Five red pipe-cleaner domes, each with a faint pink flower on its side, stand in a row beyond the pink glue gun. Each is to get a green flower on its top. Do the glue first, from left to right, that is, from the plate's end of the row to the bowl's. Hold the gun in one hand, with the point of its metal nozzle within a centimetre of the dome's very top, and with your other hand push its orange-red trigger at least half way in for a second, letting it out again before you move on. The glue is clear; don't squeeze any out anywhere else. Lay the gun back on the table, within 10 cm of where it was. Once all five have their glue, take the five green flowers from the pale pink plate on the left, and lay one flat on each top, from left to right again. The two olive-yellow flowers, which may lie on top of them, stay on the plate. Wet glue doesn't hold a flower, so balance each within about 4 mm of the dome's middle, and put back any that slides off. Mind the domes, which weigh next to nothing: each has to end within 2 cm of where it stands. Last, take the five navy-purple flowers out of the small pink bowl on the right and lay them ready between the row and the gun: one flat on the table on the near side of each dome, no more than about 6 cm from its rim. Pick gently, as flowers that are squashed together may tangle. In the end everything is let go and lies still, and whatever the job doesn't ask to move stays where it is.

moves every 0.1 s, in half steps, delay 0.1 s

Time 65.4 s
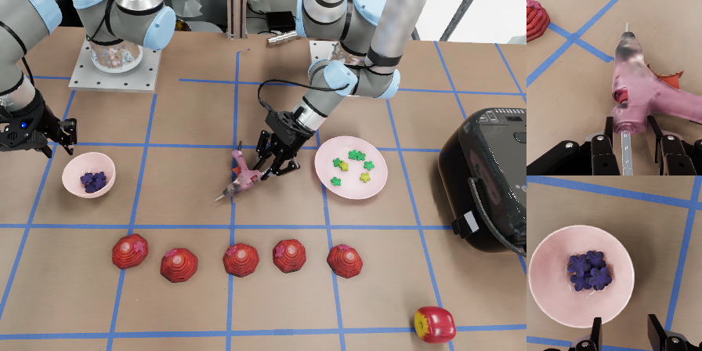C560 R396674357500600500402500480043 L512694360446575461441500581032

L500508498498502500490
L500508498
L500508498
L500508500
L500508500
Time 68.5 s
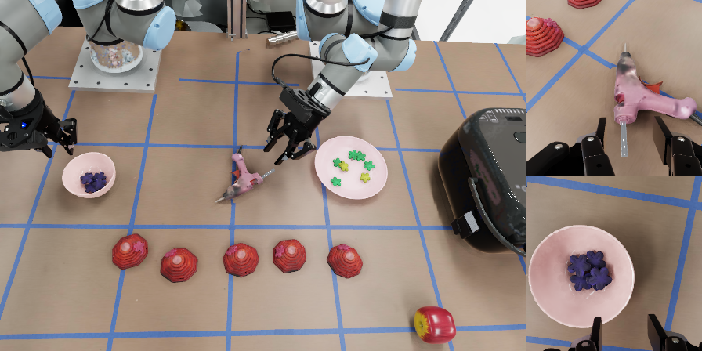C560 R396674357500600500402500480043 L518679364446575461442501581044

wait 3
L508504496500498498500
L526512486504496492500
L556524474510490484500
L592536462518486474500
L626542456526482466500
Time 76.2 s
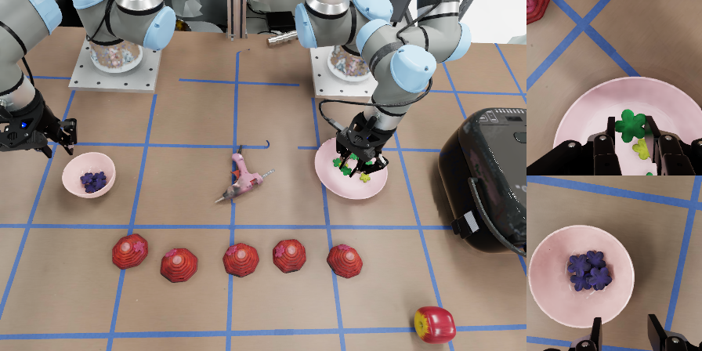C560 R396674357500600500402500480043 L566681357488599488429500570029

L500504502
L500504500
hold
hold
hold
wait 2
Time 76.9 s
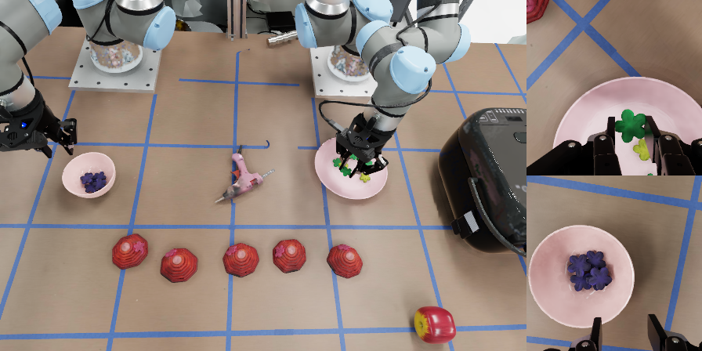C560 R396674357500600500402500480043 L566681357488599488429500570029

hold
L500498490
L504494458502500498490
L508490410506498496490
L510490358510498494490
L510496314514496492490
L504506286516496490490
L498520276518496490490
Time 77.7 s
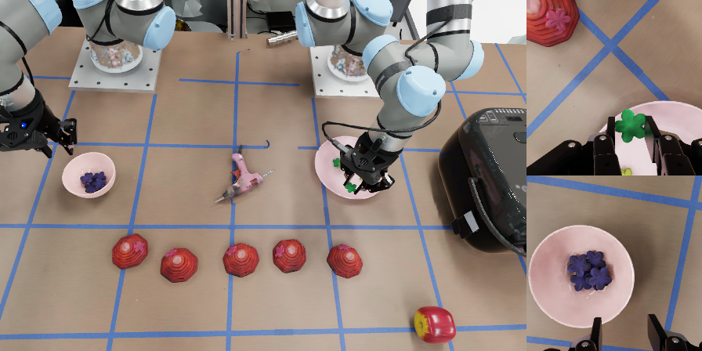C560 R396674357500600500402500480043 L568680342490599492428499570029

L490530284518496490490
L486536312516498490490
L486532356512498492490
L488524406508500494490
L492516446
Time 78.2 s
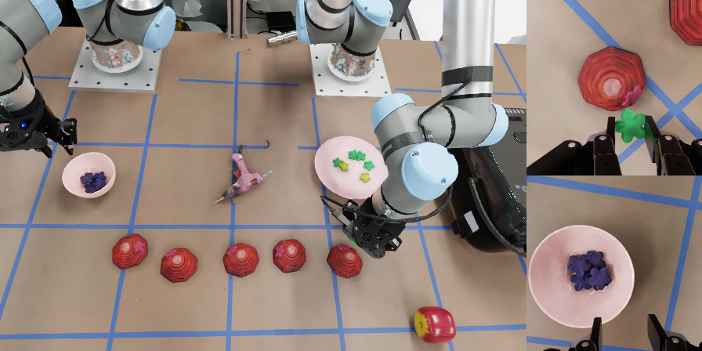C560 R396674357500600500402500480043 L567684312495600500427497568029

L496508472
L498504486
L498502494
L498500496
hold
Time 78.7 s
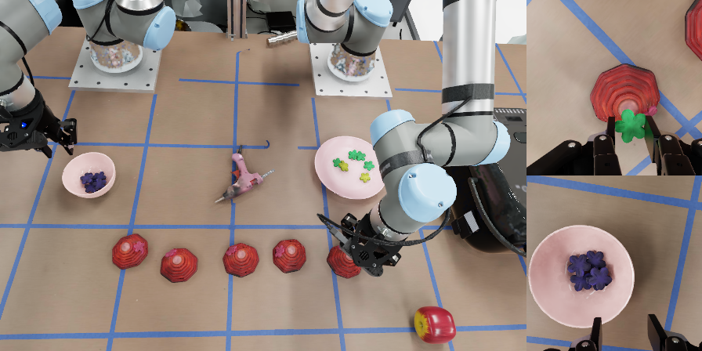C560 R396674357500600500402500480043 L566686307497600502427496568029

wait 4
L498502500
L498504498498500502490
L496506496
L494506494
L496508496
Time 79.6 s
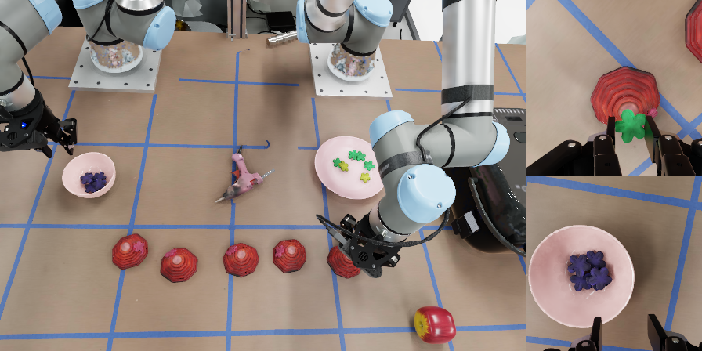C560 R396674357500600500402500480043 L566686306496600501427497568029

L496508496
L496508496
L496508496498500502490
L496508496
L496508496
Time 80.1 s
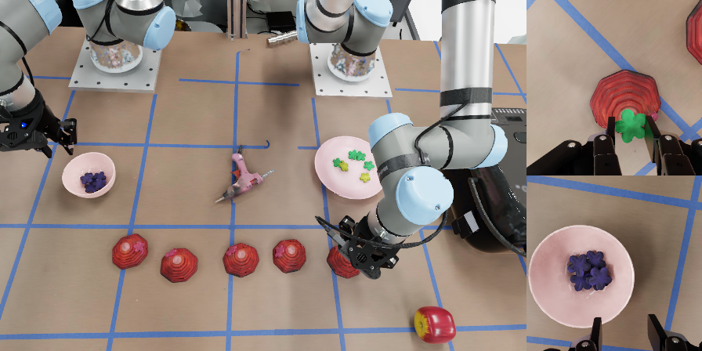C560 R396674357500600500402500480043 L565687306496600501427496568029

L498508498
L498510498
L498510500
L498510500
L498510500
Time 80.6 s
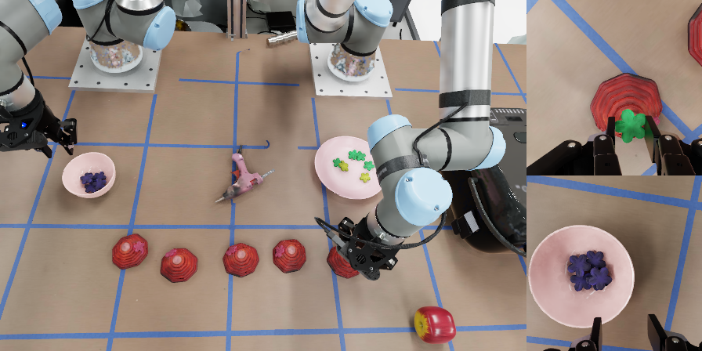C560 R396674357500600500402500480043 L565688305495600500427497568029

L498508500
L500506500
L500506500
hold
hold
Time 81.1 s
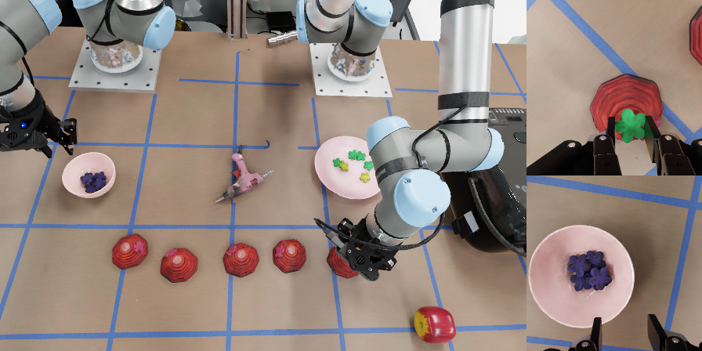C560 R396674357500600500402500480043 L565689305495600500427497568029

hold
hold
hold
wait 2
L500498500500498500515
L500498500500498500515
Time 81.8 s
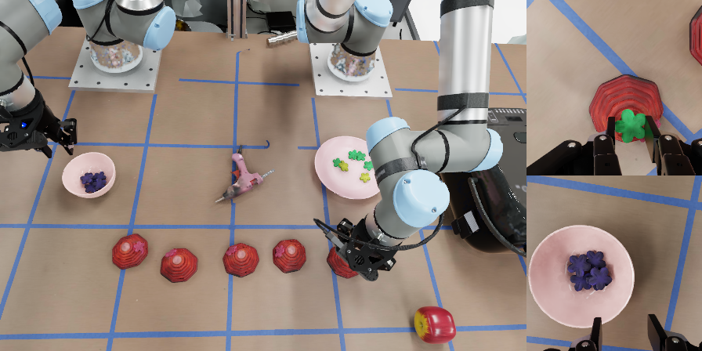C560 R396674357500600500402500480043 L565689305495600500427496568029

L500480502500498500515
L500464504500500500515
L502446510500500500511
L502436514
L502448512
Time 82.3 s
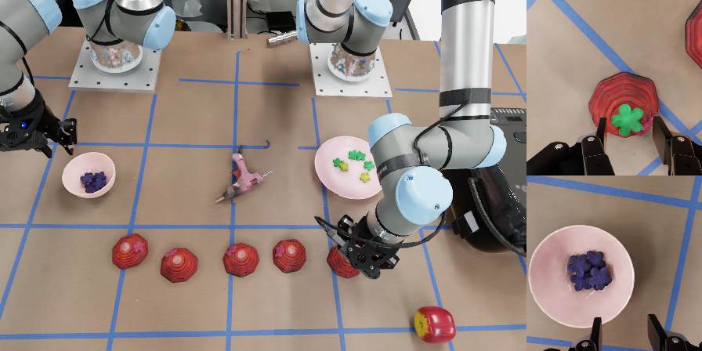C560 R396674357500600500402500480043 L565685306495600500427496568044

L502462508
L502476504
L500486502
L500492500
L500494500
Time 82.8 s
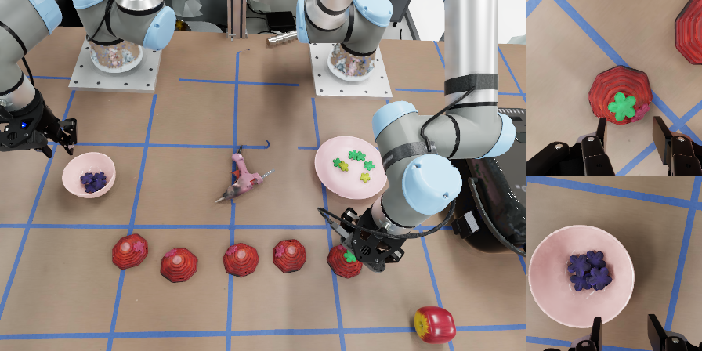C560 R396674357500600500402500480043 L565681307495600500427496568044

L500496498
hold
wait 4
L502502512500502498500
L504506540502510494500
L510512586504520488500
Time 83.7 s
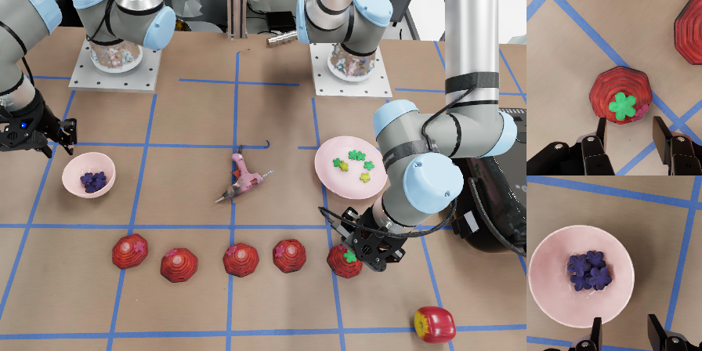C560 R396674357500600500402500480043 L565680308495600500427497568044

L518518638508534480500
L526524688512546474500
L534528732514556468500
L540534762518562466500
L534526708514548472500
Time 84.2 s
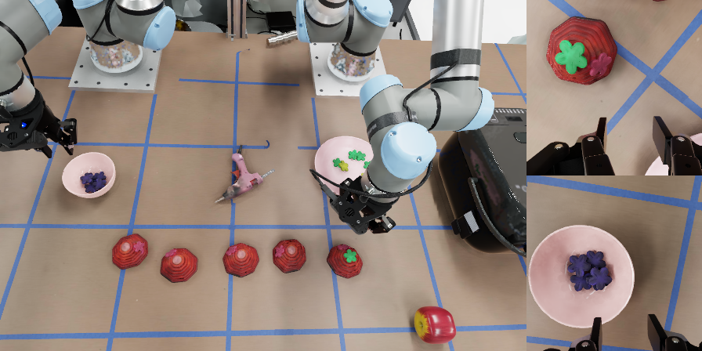C560 R396674357500600500402500480043 L568683329506600504440500580044

L536528716516550472500
L538530714518550474500
L540530718520550474500
L540528702520546476500
L532524660516536482500
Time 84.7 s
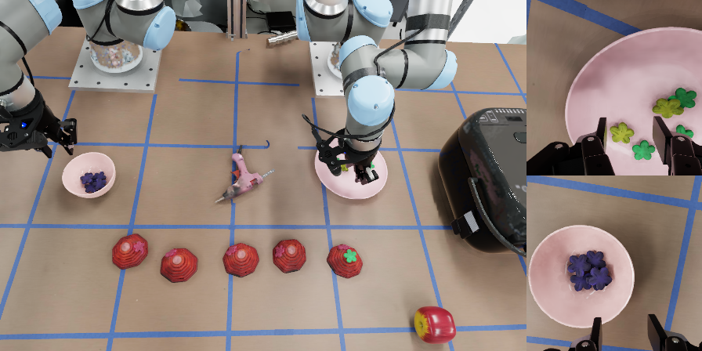C560 R396674357500600500402500480043 L574687362523597509464500593044

L522516608510524488500
L512510564506514492500
L506506534504508496500
L502504516
L502502508
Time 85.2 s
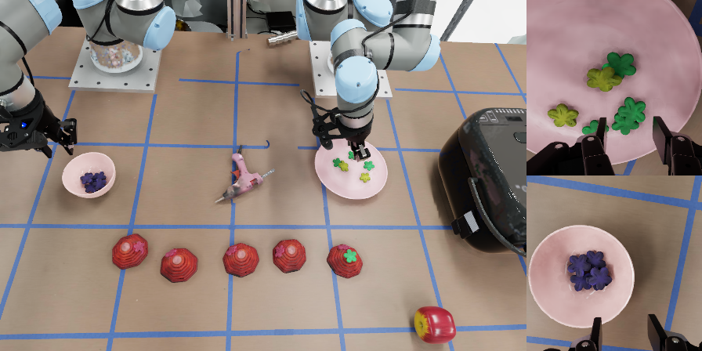C560 R396674357500600500402500480043 L577689378530595511476496597044

L500502504
hold
hold
hold
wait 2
L502506500500500498489
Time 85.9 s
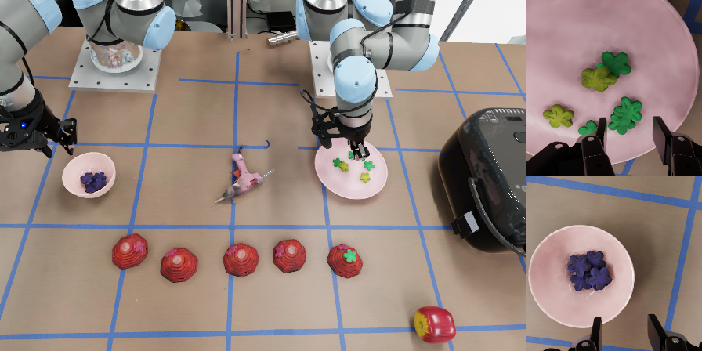C560 R396674357500600500402500480043 L577690379531595511477496597044

L504512502500500498489
L504514502500500498489
L506516502
L506516502
L506516502500500498500
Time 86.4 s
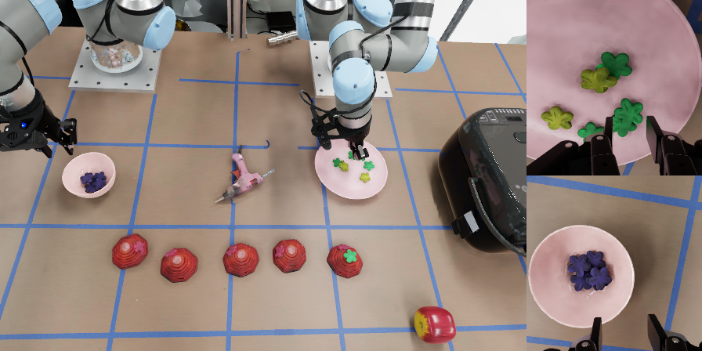C560 R396674357500600500402500480043 L578691379531594511477496597033

L506516502
L506514502
L506514502
L506512502
L506512502
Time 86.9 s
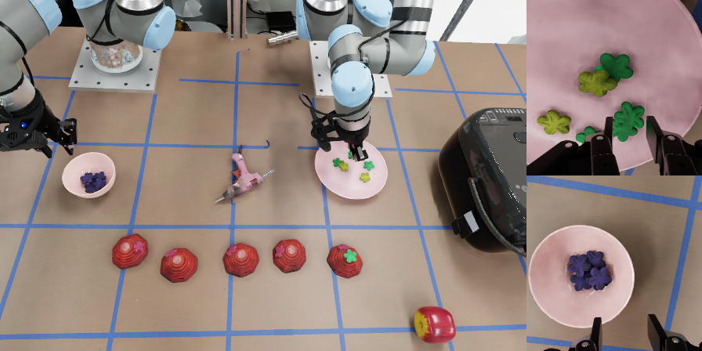C560 R396674357500600500402500480043 L578693379532594511477496597033

L504510502
L504510502
L504508502
L504508502
L504508500
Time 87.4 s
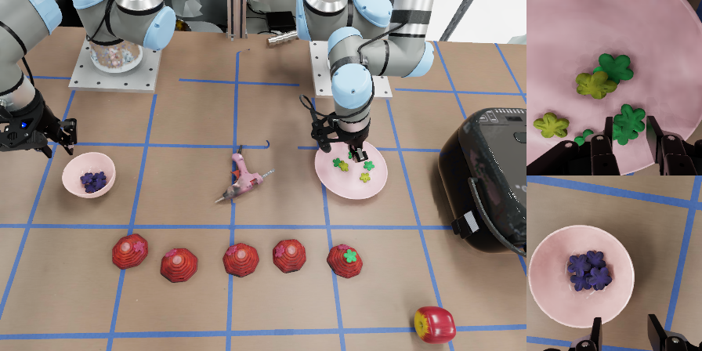C560 R396674357500600500402500480043 L579695380532594511477496597033

L504508500
L504508500
L504508502
L504508502
L504508502
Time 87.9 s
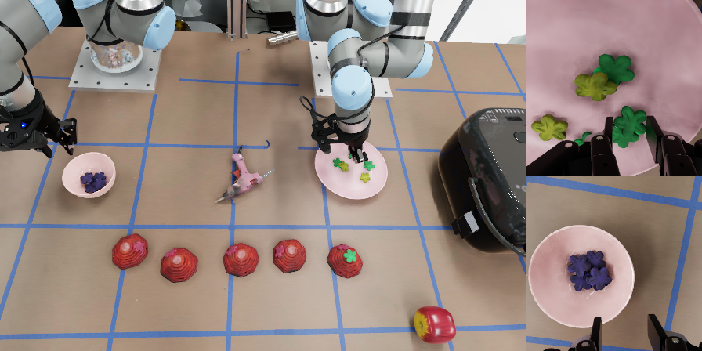C560 R396674357500600500402500480043 L579696380532594511477496597033

L504506502
L504506500
L504504500
hold
hold
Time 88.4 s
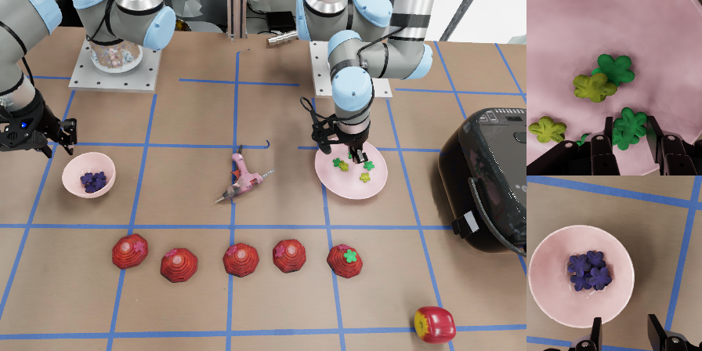C560 R396674357500600500402500480043 L579697380532594511477496597033

hold
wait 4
L500498500502500498467
L500498500502500498467
L498498500502500498467
hold
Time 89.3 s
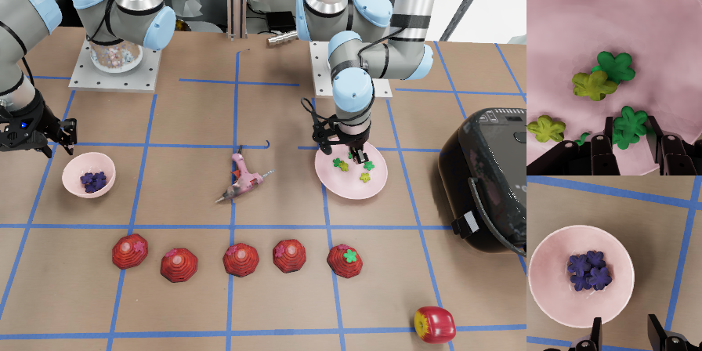C560 R396674357500600500402500480043 L580697380533594512477496597031

L490482496500500500471
L486464494500500500471
L472436484498500500471
L462412476
L458410472
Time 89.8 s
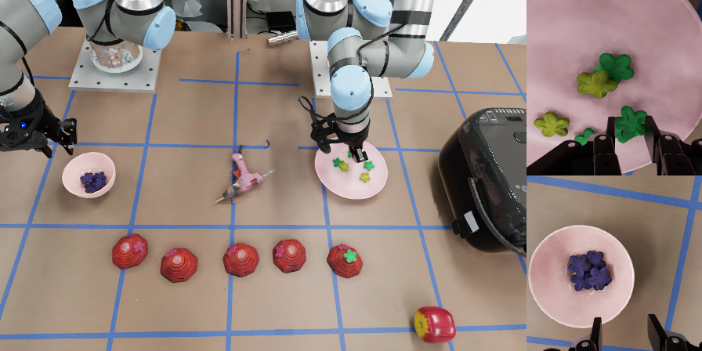C560 R396674357500600500402500480043 L578693379533594512477495597029

L458414470
L468438478
L478458486
L488476492
L494488496
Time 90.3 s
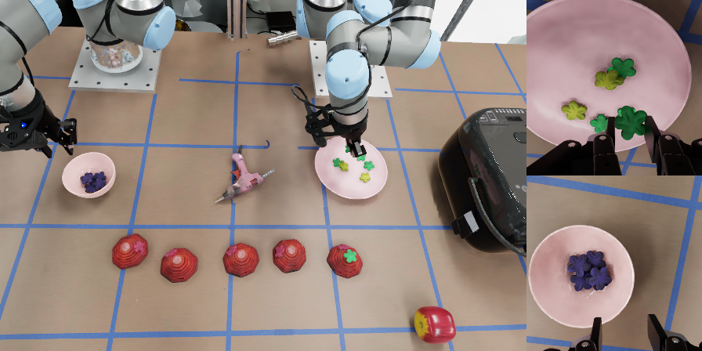C560 R396674357500600500402500480043 L573682376533594512477496597029

L496494498
hold
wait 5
L494500484500500504490
L474500442496496510490
L442498378492492518490
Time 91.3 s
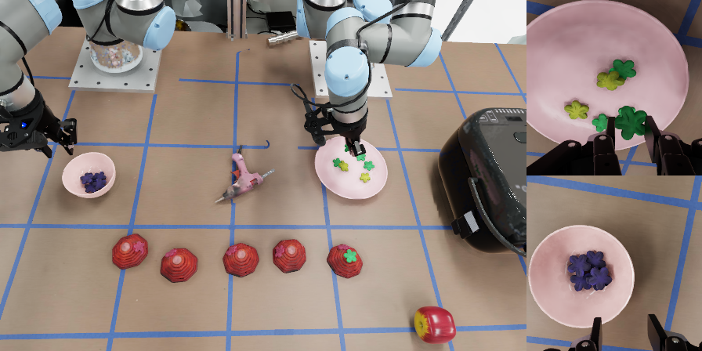C560 R396674357500600500402500480043 L572681375532594511477496597029

L406500310488488528490
L370506254484484536490
L388506294488486530490
L370514274488486534490
L358522268488484536490
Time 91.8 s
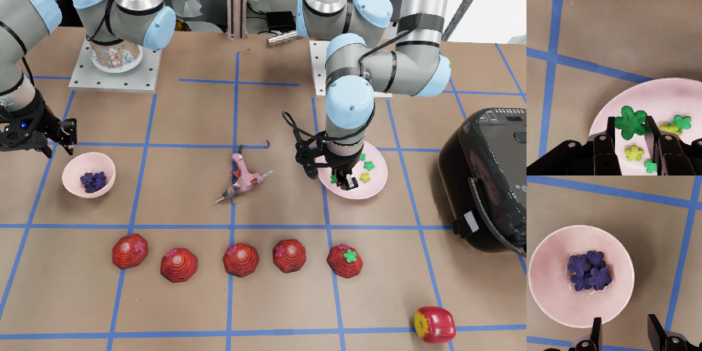C560 R396674357500600500402500480043 L558681348519598507471499596029

L386520318490488530490
L378526316490488530490
L386526336492490528490
L404524364494492524490
L430518404496494518490
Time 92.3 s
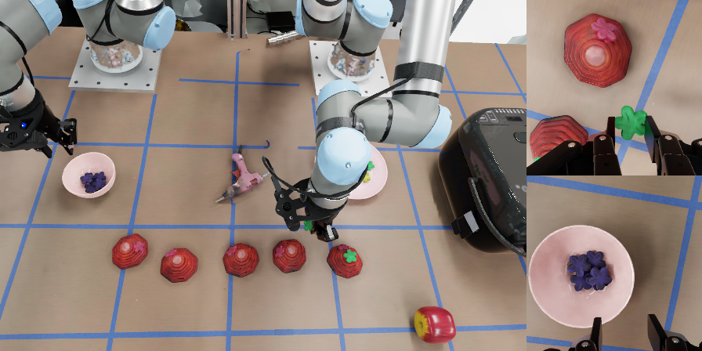C560 R396674357500600500402500480043 L540684319502600502465499594029

L456514442498496510490
L476508470500498506490
L488506486
L494504494
L498504498
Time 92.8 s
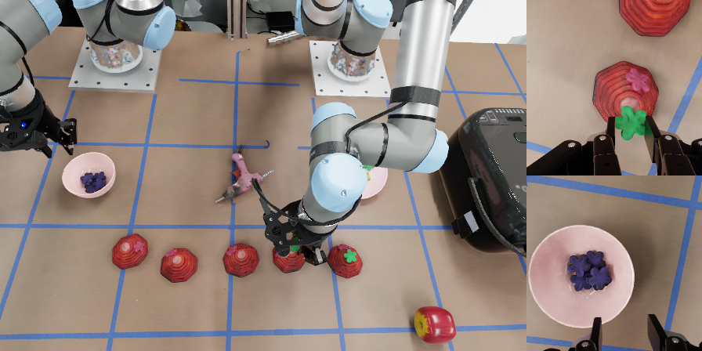C560 R396674357500600500402500480043 L533686309496600501464498593029

hold
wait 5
L498502500
L498504500498500500490
L496506498
L494506498496500500490
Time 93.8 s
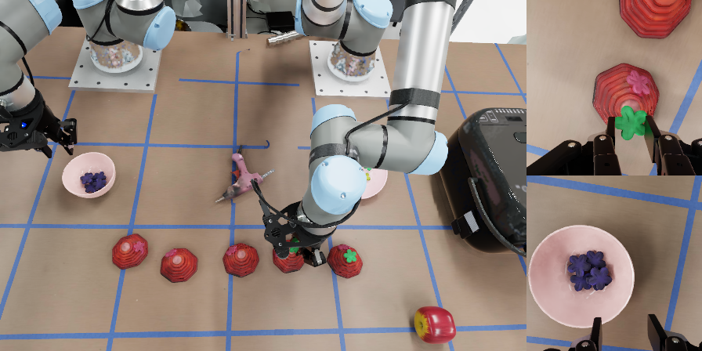C560 R396674357500600500402500480043 L533686309496600501464498593029

L494508498
L494508498494500500490
L496506498
L496508498
L498506498
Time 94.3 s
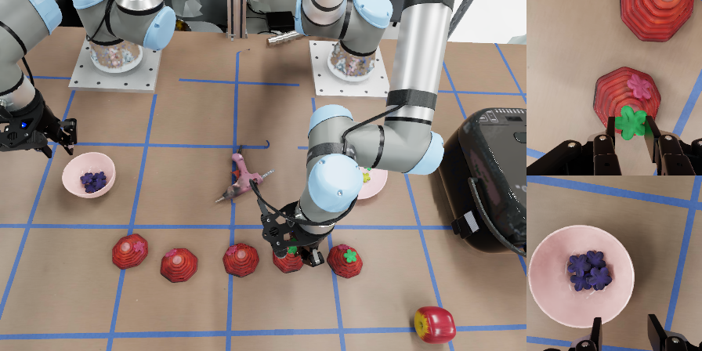C560 R396674357500600500402500480043 L532687309496600499464500593029

L498508498
L498508500
L498510500
L498510500
L498510500
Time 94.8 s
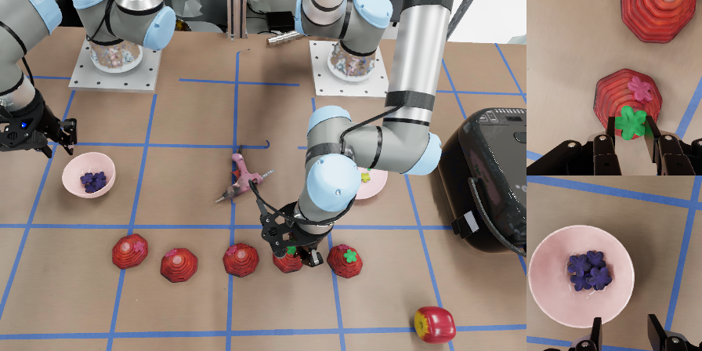C560 R396674357500600500402500480043 L532688309496600498464500593029

L498508500
L500506500
L500504500
hold
hold
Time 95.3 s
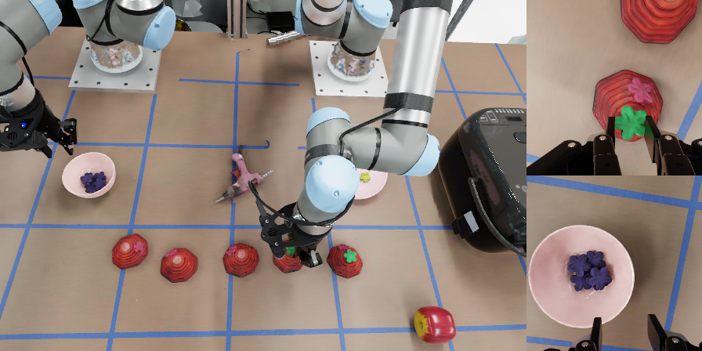C560 R396674357500600500402500480043 L532689309496600498464500593029

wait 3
L500500500500500500515
L500500500500500500515
L500482500500500500515
L502464502500500500515
L506448508500500500511
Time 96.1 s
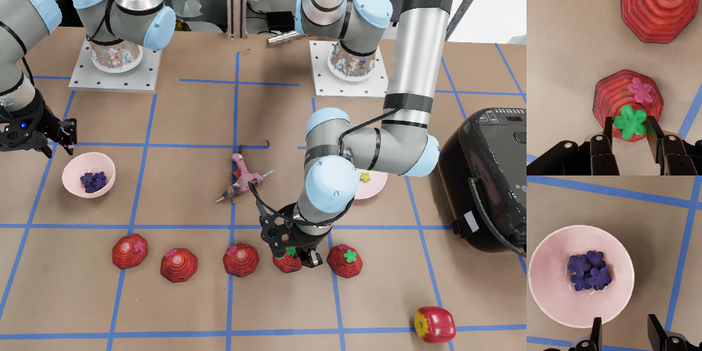C560 R396674357500600500402500480043 L532689309496600498464500593044

L508434510
L508446510
L508462506
L506476502
L504486500
